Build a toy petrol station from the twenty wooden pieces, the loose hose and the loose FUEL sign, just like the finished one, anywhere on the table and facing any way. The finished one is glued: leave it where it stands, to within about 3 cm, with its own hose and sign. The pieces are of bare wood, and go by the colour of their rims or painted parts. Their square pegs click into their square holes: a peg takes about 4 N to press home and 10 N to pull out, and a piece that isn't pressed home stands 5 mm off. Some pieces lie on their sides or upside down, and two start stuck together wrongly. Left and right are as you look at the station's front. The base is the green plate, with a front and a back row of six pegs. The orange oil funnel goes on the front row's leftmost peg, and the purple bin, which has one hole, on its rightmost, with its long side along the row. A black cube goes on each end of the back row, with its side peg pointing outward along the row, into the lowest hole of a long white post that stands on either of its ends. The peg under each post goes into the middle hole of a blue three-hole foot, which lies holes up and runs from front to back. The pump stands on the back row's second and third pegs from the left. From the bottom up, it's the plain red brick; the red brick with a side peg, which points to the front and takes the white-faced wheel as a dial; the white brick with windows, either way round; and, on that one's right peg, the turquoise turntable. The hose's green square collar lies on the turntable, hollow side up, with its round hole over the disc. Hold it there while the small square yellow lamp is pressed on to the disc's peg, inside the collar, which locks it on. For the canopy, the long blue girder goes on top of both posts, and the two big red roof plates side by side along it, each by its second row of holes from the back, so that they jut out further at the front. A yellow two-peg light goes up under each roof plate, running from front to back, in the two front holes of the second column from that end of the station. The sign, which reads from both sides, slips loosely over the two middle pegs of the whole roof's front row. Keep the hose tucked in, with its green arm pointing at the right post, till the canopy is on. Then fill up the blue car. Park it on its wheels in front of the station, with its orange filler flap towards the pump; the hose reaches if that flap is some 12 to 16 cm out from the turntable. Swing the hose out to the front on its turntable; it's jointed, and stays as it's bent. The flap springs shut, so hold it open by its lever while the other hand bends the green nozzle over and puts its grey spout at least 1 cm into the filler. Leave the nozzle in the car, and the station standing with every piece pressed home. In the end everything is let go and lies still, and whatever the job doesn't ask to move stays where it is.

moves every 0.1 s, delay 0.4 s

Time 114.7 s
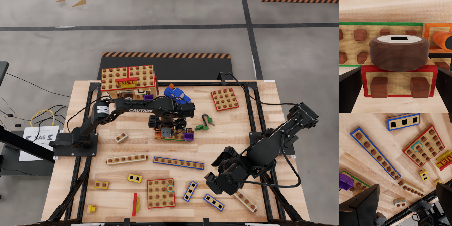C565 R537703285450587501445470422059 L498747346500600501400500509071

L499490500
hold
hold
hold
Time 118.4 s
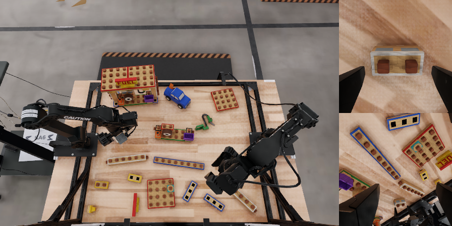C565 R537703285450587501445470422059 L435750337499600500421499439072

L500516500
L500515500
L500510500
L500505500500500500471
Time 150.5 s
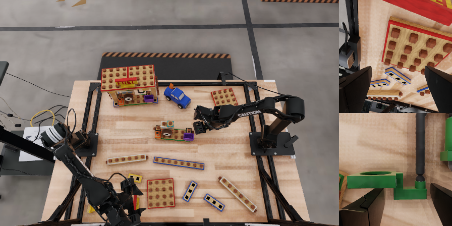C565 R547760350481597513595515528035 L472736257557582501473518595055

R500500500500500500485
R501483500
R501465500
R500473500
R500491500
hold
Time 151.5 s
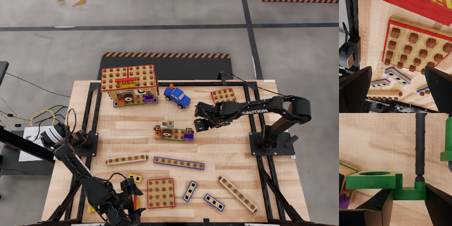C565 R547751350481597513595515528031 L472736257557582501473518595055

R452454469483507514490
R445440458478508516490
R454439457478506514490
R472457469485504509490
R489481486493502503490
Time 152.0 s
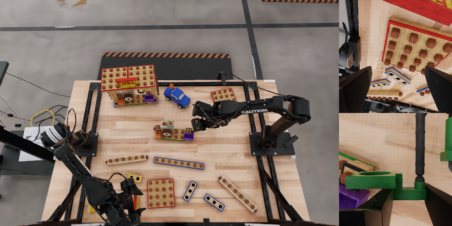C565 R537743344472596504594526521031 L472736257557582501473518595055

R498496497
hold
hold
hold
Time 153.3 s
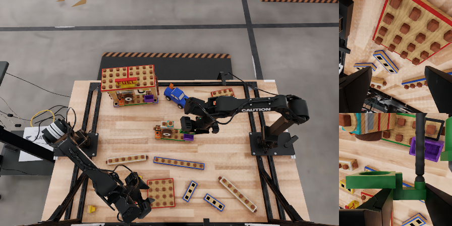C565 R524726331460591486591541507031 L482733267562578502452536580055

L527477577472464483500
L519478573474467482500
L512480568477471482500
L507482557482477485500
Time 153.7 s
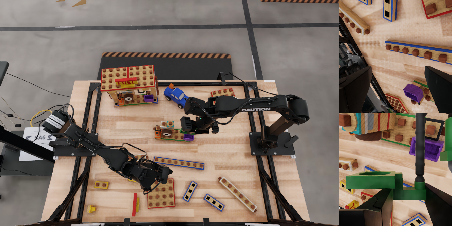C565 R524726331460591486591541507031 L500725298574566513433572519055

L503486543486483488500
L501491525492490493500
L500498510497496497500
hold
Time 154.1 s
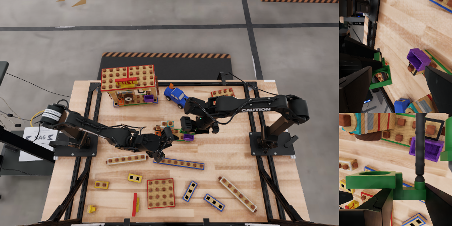C565 R524726331460591486591541507031 L505717323580554525452584473055

hold
hold
hold
hold
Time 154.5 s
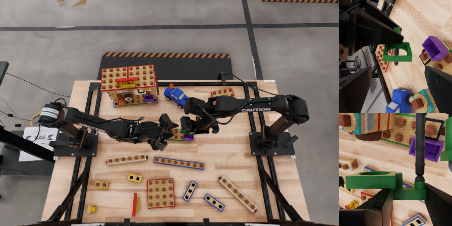C565 R524726331460591486591541507031 L506715332581550531464584460055

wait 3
L503502501
L506503502
L508504502
L507504502
L506503502
L506503502
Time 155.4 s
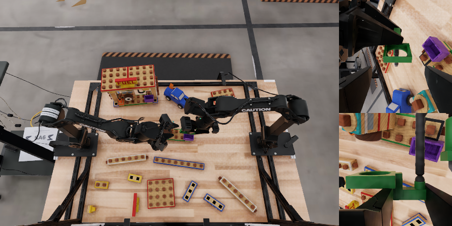C565 R524726331460591486591541507031 L506715332581550531464584460055

L506502502
L505503501
L504503501
L504502501
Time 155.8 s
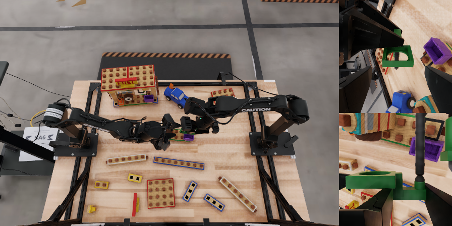C565 R524726331460591486591541507031 L509716333581550530464584460055

L504501501
L503501501
L503501501
L504502501
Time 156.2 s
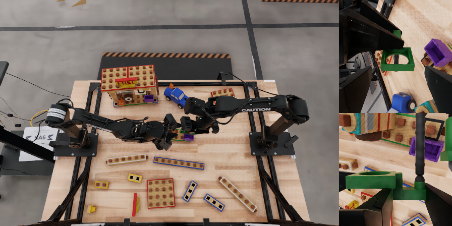C565 R524726331460591486591541507031 L511718333581550530464584460055

L504502501
L503502501
L503502501
L503502501
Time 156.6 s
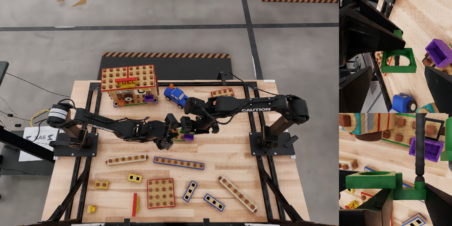C565 R524726331460591486591541507031 L512718334581550531464584460055

L503502501
L504502501
L503501500500501500469
L501501500500501500469
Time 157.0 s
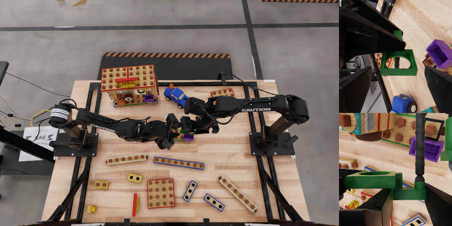C565 R524726331460591486591541507031 L513719334581550531464584460055

L500500500500500500480
L500501500500500500487
L500500500500500500487
L500500500500500500487
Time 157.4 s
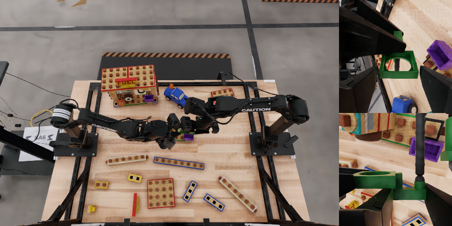C565 R524726331460591486591541507031 L514719335581550530463584460039

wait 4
R500500500500499500514
R500500500500500500508
R500500500500500500505
hold
hold
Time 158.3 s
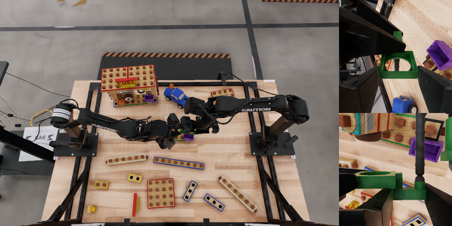C565 R524726331460591486591541507032 L514719335581550530463584460039

hold
hold
R506488502
R512476504
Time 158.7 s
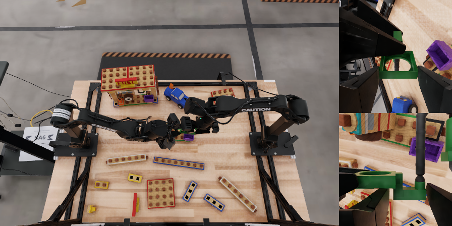C565 R524726331460591486591541508038 L514719335581550530463584460039

R509467524506495502519
R504465541511489504519
R501464551514486504511
R501465551514485504500
R501479530509491502500
R500493509503496501500
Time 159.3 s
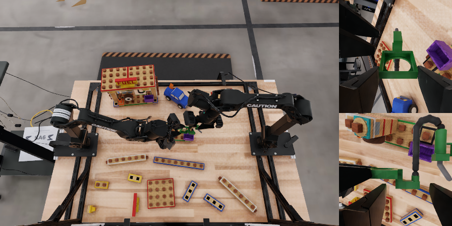C565 R527716337459590488590542513050 L514719335581550530463584460039

R499501498
hold
hold
hold
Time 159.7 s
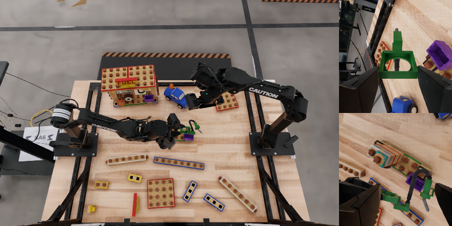C565 R527705352456590494584543533056 L514719334581550530463584460039

hold
L500493490496500499490
L500486480492499498490
L500489484494499498490
L500496495
hold
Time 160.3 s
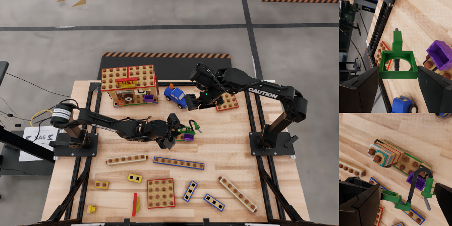C565 R527705353456590494584543533056 L514719334581550530463584460039

hold
hold
hold
hold
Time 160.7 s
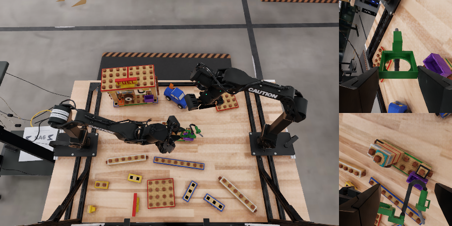C565 R527705353456590494584543533056 L514716329582550527465582454039

L500501502498500499490
L499505506492499497490
L498510512483498494490
L497513517475497491490
L494513520469496489490
L489512522465496488490
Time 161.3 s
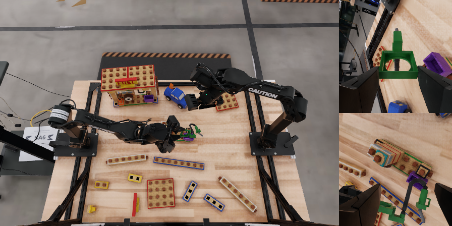C565 R527705352456590494584543533056 L514717331583550526467581451039

L484510521464497488490
L480508518465498488490
L477505516467499489490
L475503513470500491490
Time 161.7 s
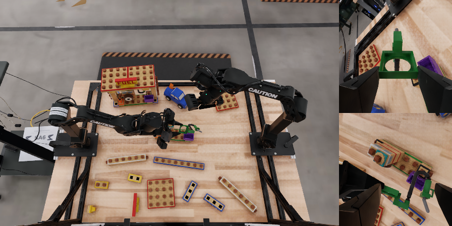C565 R527705352456590494584543533056 L512722337588546514479563425039

L477501508475502493490
L481500505481502495490
L488500503488501497490
L495499501495500499490
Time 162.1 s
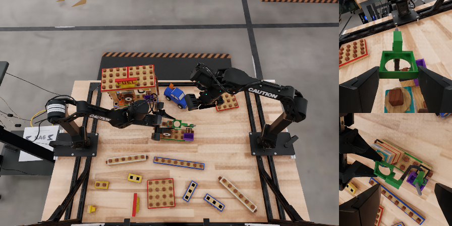C565 R527705352456590494584543533056 L503725345594534499490523403039

hold
hold
hold
hold
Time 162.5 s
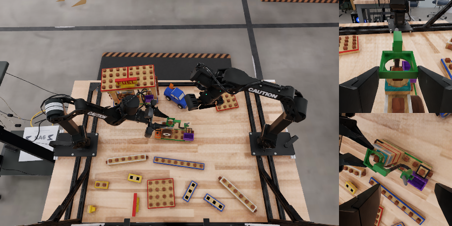C565 R527705352456590494584543533056 L497725347596527490490500400039

hold
L501502501
L501505501
L500506501
L499505500
L499505500
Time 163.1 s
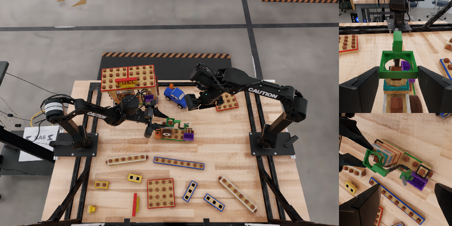C565 R527705352456590494584543533056 L497725347596527490490500401039

L500504501
L500504500
L500504500
L500504500
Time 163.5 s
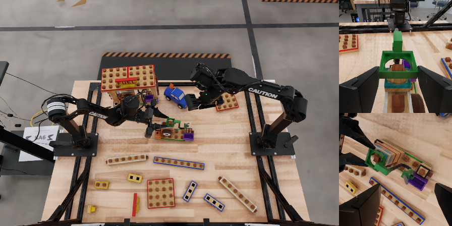C565 R527705352456590494584543533056 L497727347596527490490500401039

L499503500
L499503500
L499504499
L500504500
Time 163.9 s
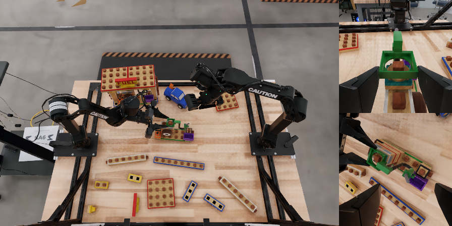C565 R527705352456590494584543533056 L497728347596527490490500400039

L500504500
L500503500
L499504499
L499503499
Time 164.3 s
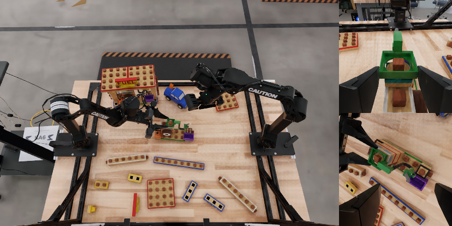C565 R527705352456590494584543533056 L497729347596527490490500400039

L499503500
L499502500
hold
L500499500
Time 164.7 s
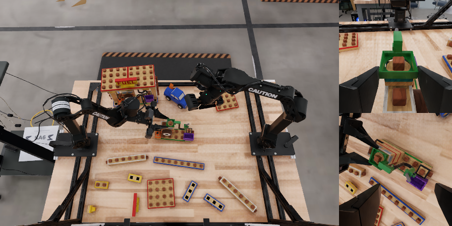C565 R527705352457590494584543533056 L497730347596526490490500401039

hold
hold
hold
hold
R499501499501499501500
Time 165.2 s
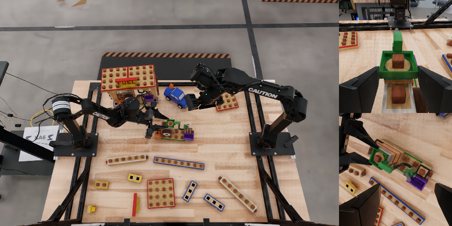C565 R527705352457590494584543533056 L497730347596527490490500401039

R496504499504495502500
R493508499508489503500
R488510498513484506500
R486513497516480507500
R485515496519478508500
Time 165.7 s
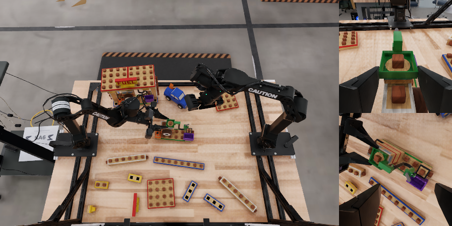C565 R526706352456590494583543534056 L497730347596527490490500401039

R485515494521476509500
R486516493523475509500
R487515492523475509500
R489514492523477508500
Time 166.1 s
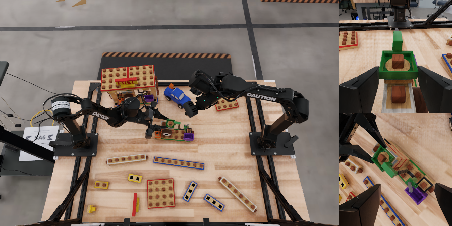C565 R522711351450586498568541560056 L497730347596527490490500401039

R491511492522480508500
R493510492520482507500
R495508493517485505500
R497505495513489504500
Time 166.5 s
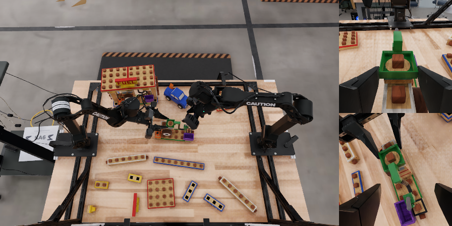C565 R516718348437578503533523592056 L497730347596527490490500401039

R498502497508494503500
R499501498503498501500
R500500500
hold
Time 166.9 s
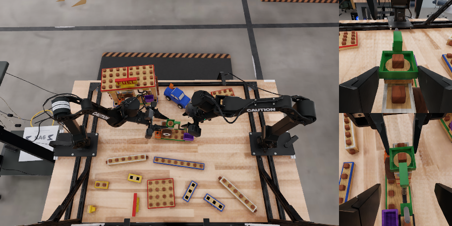C565 R514722345430571506510502599056 L497730347596527490490500401039

hold
hold
hold
R497502501500500501470
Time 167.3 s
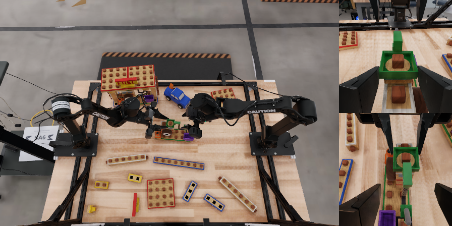C565 R514722345429570506508499600056 L497730347596527490490500401039

R495505502500501500470
R495507502499501500481
R494505501
R495505501
R496505501
R496504500
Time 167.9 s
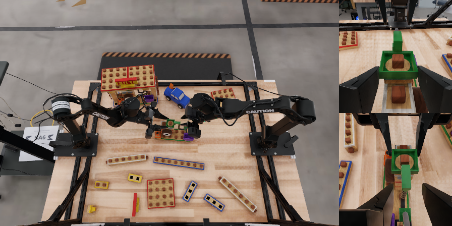C565 R513723345429570507509499600028 L497730347596527490490500401039

R496504500
R497503500
R497503500
R497502501
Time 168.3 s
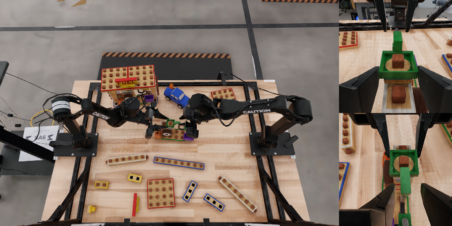C565 R511725346429570507510500600027 L497730347596527490490500401039

R497502500
R497502500
R497502500
R498502500
